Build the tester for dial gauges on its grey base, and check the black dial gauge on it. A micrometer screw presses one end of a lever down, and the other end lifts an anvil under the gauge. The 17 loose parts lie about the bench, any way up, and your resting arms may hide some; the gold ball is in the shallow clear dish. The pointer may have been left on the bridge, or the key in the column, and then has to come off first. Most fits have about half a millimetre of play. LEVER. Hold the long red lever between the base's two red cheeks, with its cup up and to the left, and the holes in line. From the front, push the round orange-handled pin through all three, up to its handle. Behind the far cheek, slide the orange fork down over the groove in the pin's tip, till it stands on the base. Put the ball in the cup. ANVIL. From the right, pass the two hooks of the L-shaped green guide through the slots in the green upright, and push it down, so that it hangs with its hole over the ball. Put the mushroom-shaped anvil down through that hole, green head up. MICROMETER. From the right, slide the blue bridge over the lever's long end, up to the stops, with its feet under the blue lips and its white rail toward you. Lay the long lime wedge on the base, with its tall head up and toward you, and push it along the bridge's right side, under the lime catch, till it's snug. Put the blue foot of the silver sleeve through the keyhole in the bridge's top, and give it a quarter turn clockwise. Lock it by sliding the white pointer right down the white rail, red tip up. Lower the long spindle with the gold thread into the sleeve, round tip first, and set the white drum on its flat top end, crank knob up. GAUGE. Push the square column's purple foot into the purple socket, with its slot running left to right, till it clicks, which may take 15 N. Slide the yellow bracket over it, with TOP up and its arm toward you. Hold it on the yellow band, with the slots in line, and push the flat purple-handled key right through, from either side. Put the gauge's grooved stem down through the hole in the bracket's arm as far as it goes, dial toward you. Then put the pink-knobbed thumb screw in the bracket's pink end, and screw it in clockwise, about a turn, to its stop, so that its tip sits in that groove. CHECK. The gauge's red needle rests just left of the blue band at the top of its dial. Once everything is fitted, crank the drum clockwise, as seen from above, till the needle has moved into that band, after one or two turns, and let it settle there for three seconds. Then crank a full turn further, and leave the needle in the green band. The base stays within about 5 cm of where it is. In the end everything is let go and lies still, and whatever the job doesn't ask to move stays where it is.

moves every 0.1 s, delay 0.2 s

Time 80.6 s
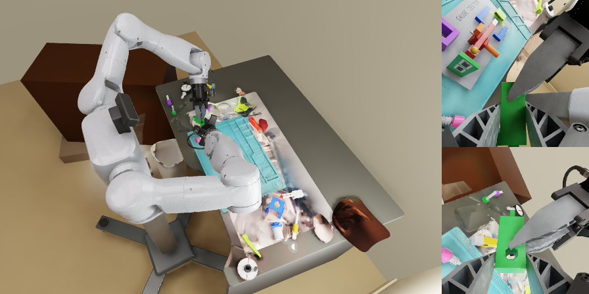C555 R476733445472541587541423549026e509661327 L475734444504570429459436435022e411644477

hold
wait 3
L500500500500500500515
L500500500500500500515
L500500500500500500512
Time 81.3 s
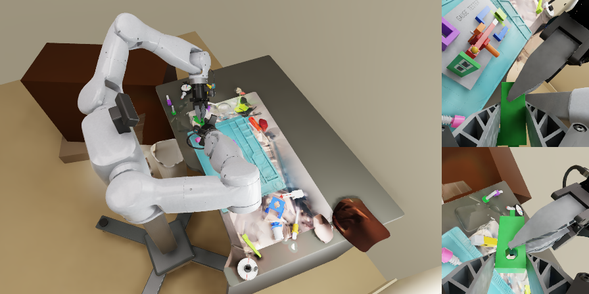C555 R476734445472541587541423549026e509662327 L475734444504570429459436435022e411644477

hold
hold
hold
hold
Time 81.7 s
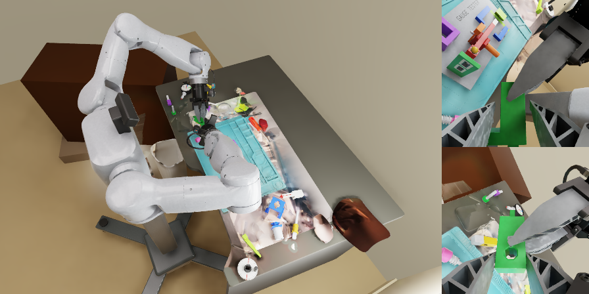C555 R476734445472541587541423549026e509662327 L475734444504570429459436435035e411644477

L500493508
L499486516
L507495526501495501540
L515507530501491502540
L511512522500493502534
L508521513500495502515
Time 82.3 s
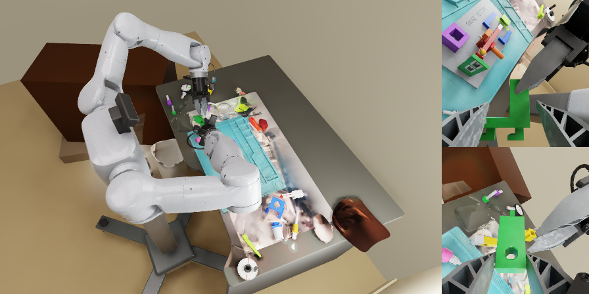C555 R476734445472541587541423549026e509662327 L477730451507570429462436433058e411644477

L510530511499494502506
L510537512499493503500e514527504
L505526507500496502500e507520503
R504494497498501502490 L505525505500497501500
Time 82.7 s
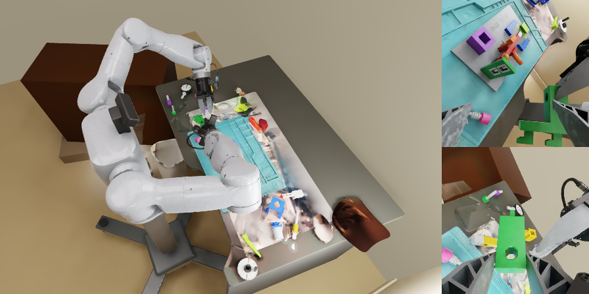C555 R476734445472541587541423549026e509661327 L482738457513570429470435430082e416649478

R507488495496502504490 L507531508500495501500
R510483495496503504490 L507539509500495503500
R513485492493505507490 L506538507500496503500
R516488489489507510490 L505537505500497502500
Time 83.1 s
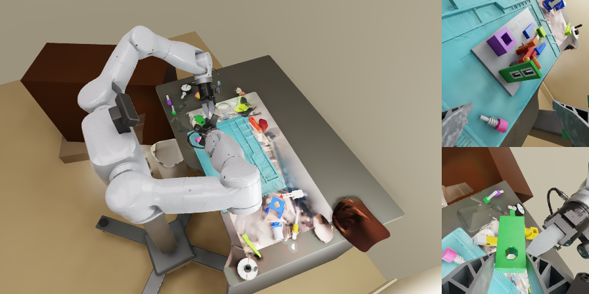C555 R478731443472543586546427552026e509659325 L486749461517570430475435428082e420658478

R519492488488508511490 L501524501e506521499
R519495488489508511490 L498511498e500511500
R520501488488508511490 L500502499
R520504488488508512490 L498503500
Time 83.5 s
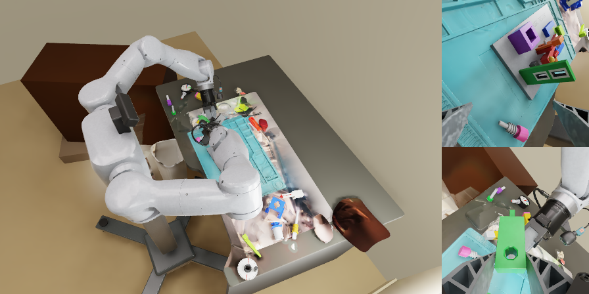C555 R482729438472552581561445557026e508655320 L488759463518570431479434428082e425666477

R520508489488508512490 L498504499
R520512488488508511490 L498503499
R519517488488508511490 L498502499
R518522487487509512490
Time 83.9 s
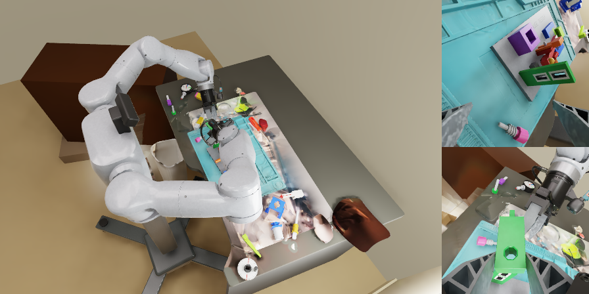C555 R489731433470561574575468557026e508655318 L488759463518570431479434428082e424666477

R517527488488508511490
R513526490491505508490
R510523492493504507490
R507517494495503505490e502512502
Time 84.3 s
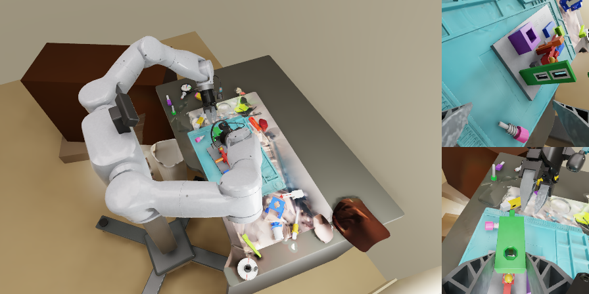C555 R496740429468567567585489552026e508657319 L488760463518570431479434428082e424666477

R504515497497502503490
R501512499
R502510500499500501490
R501509500
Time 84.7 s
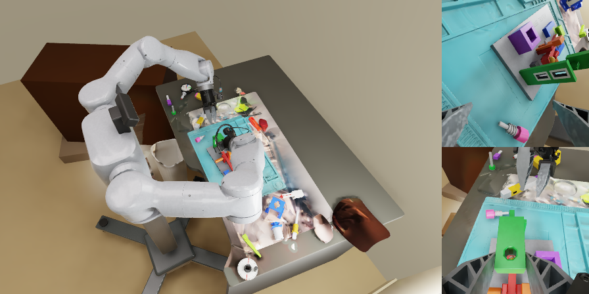C555 R498747426466569564587498549026e509661320 L488760463518570431479434428082e424666477

R501508500
R500508499499501501490
R501507499
R501506499
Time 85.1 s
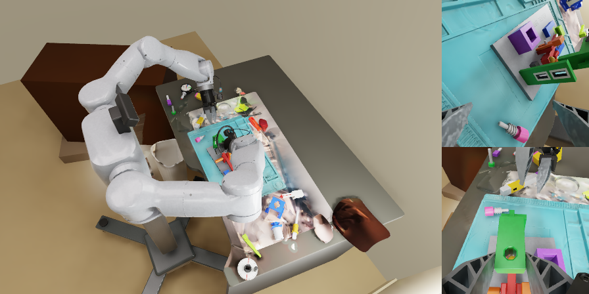C555 R498749427465569563587499549026e509663321 L488760463518570431479434428082e424666477

R501506500
R501505500
R501503499
hold
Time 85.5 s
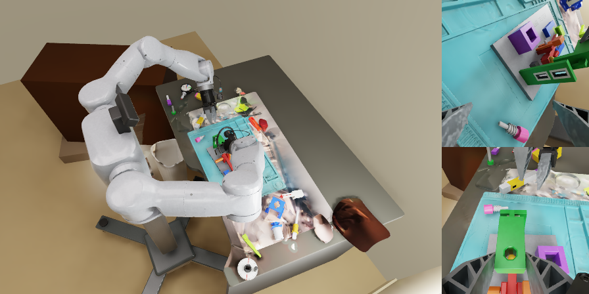C555 R498752427465569563588500548026e509664322 L488760463518570431479434428082e424666477

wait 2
R501503500499500499490
R501505501
R500505502498500499490
R499505501
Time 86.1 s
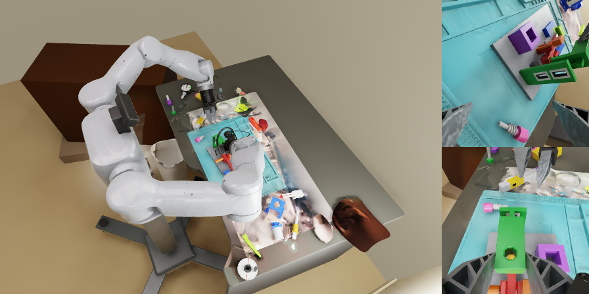C555 R499752427466570563588500548026e509664322 L488760463518570431479434428082e424666477

R499505502
R500506501
R500506501
R500505500
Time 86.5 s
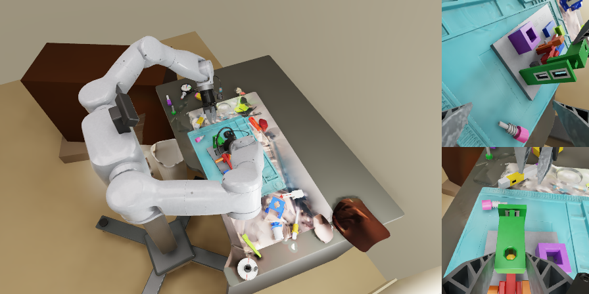C555 R498754427466571562588500548026e509665324 L487760463518570431479434428082e424666477

R499505500
R500505500
R500504500
R499502502
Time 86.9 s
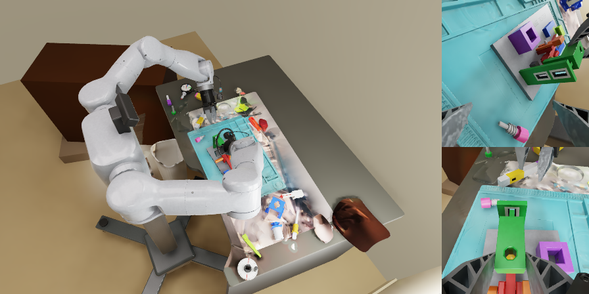C555 R498756427466571562588500548026e509666325 L487760463518570431479434428082e424666477

R497501504
R497501504
R498500504
R498500505
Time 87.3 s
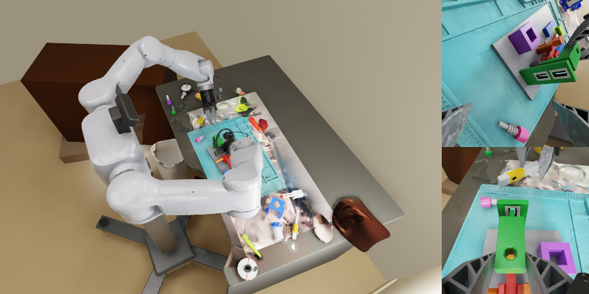C555 R498757428466571562588500548026e509667326 L487760463518570431479434428082e424666477

R498500505
R497500505
R497500505
R497500505
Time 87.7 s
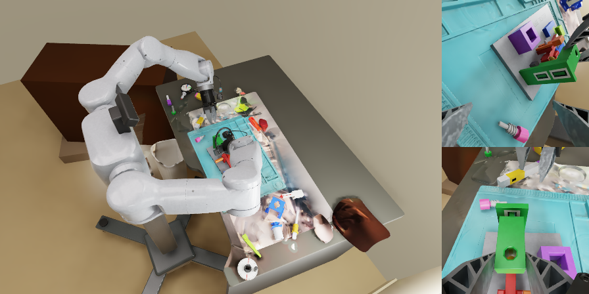C555 R497757430466571562588500548026e509667327 L487760463518570431479434428082e424666477

R498502503
R499504501
R500505500
R500505500
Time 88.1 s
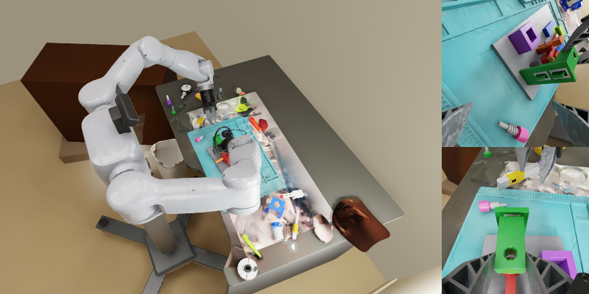C555 R496758431466571562588500548026e509667328 L487760463518570431479434428082e424666477

R500506500
R500506500
R500504500
R500500500
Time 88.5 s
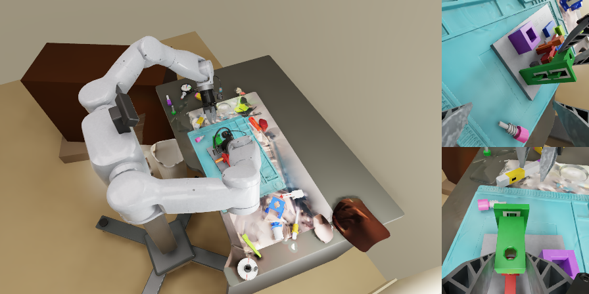C555 R496759431466571562588500548026e509668328 L487760463518570431479434428082e424666477

hold
R500500499
hold
R500500499500500500514 L491500507503501503463
R500500500500500500513 L482500513506502505463
R503493493500500500510 L477496519511503508461
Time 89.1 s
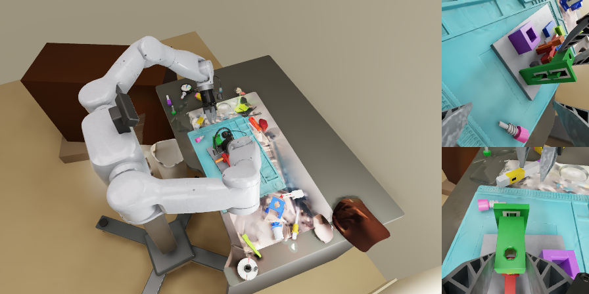C555 R496759431466571562588500548027e509668328 L487760463517571431479434427076e424665477

R507485487 L476494520514503510479
R512476482499500501505 L480493518513503509490
R513471480499501501505 L481493516511503508500
R512473484499501501500 L485494514509503507500
